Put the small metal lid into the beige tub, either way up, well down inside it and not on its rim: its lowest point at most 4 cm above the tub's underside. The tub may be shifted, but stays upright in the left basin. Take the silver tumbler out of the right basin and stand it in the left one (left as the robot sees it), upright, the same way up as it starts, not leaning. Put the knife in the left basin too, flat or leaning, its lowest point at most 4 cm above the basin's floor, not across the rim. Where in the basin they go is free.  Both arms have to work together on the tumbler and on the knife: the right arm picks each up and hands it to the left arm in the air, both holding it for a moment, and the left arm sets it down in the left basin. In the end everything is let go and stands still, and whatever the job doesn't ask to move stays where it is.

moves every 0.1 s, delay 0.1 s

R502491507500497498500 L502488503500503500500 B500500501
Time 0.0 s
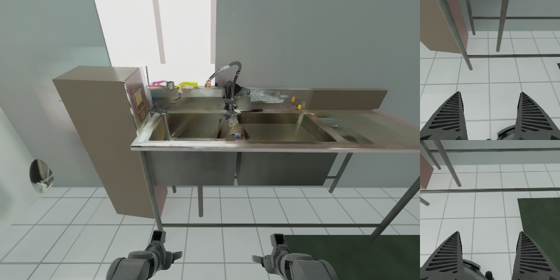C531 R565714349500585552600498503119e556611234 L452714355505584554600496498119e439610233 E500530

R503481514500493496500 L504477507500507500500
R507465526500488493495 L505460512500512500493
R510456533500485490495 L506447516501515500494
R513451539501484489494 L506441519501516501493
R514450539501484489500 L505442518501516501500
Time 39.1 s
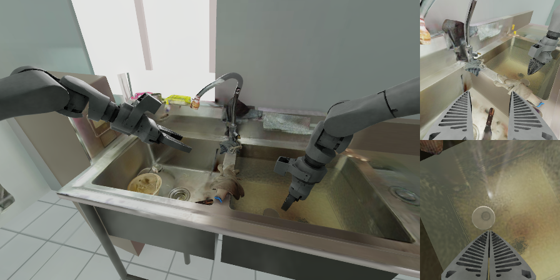C531 R573643356487599509556500583000e616512295 L478585384571561536547498412084e384524273 E500530

R511499502
R511499502
R510499502
R509499502e506507495
R510499502e506508495
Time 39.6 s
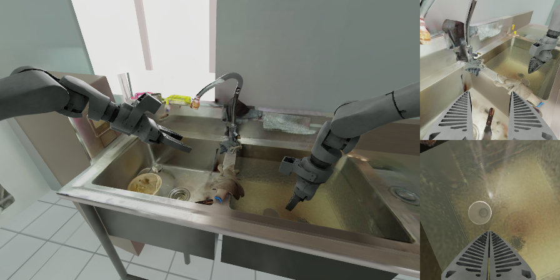C531 R577642356486599509556500583000e618512294 L478585384571561536547498412084e384524273 E500530

R512501501
R513502501
R514502501
R500500500500500500500
hold
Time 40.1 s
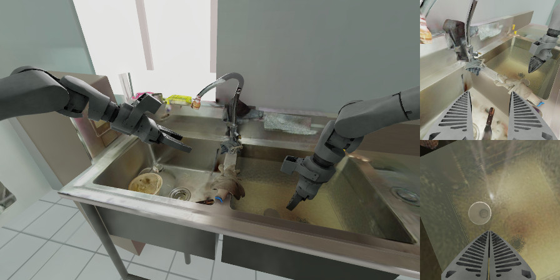C531 R577636356484598510558501582000e618507291 L478579386572561534545498411084e382518277 E500530

hold
hold
hold
R500501500
R499501500
R497500499500506499520
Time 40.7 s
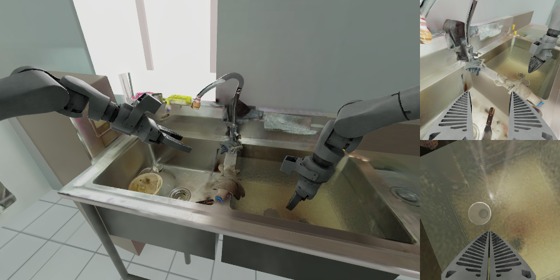C531 R577636356485598510558501582000e618508291 L478579386572561534545498411084e382518277 E500530

R495500500500513498520
R496501500500514497515
R499502501501514496500
R499502501501514496500
R497502500500514497500
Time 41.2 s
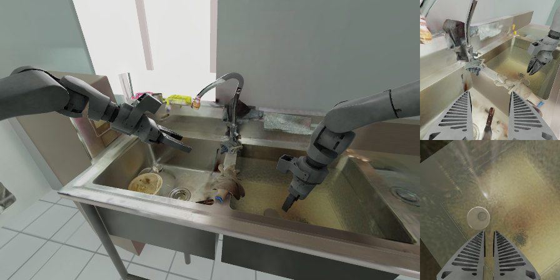C531 R574636356491599513575498566018e616509293 L478579386572561534545498411084e382518277 E500530

R496501499500515497500
R496501500501515497500
R494501501501514498500
R493501501501514498500
R492500501501514498500
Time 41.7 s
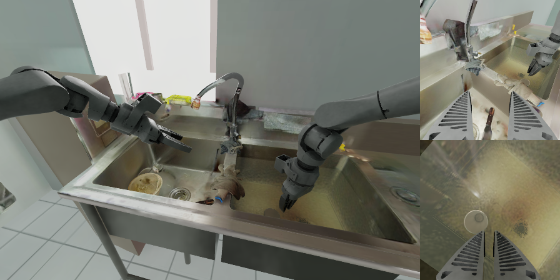C531 R572636357501599515590492544018e614509296 L478579386572561534545498411084e382518277 E500530

R492501501500514498500
R493501501500514498500
R493501501501515497500
R494500503502515497500
R493501502501514498500
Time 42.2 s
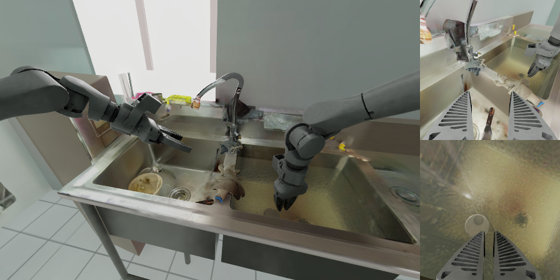C531 R569637357509599514597488520018e610508300 L478579386572561534545498411084e382518277 E500530

R496503502500508499500
R499506503
R500507502
R499506502
R500506503
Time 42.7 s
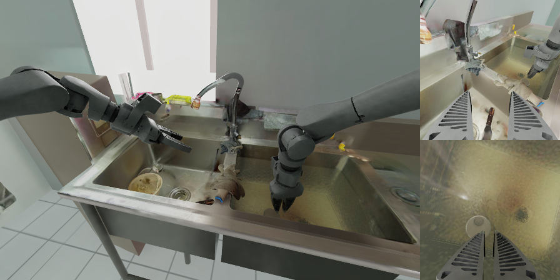C531 R567639357513598513599486508018e608510302 L478579386572561534545498411084e382518277 E500530

R500507504
R501507504
R501507503e497499502
R501507503e497499502
R501506503
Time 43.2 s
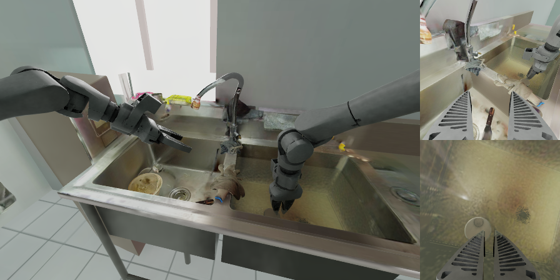C531 R567642358513598513599486508018e607511303 L478579386572561534545498411084e382518277 E500530

R501506503
R501507503
R501507502
R502507502
R501505502
